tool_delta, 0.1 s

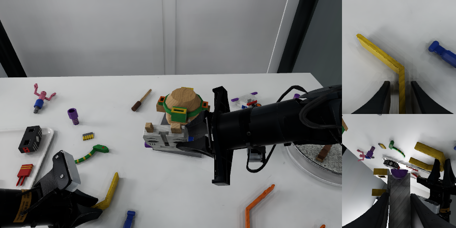R 22 306 291, -79 53 30, -10 38 -92, 20. L -165 453 241, 61 71 36, 51 0 -86, 21. Camera 470, -1 65 76, 100 1 0

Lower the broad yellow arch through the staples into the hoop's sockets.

R500500500500500500480 L499501500500500501482
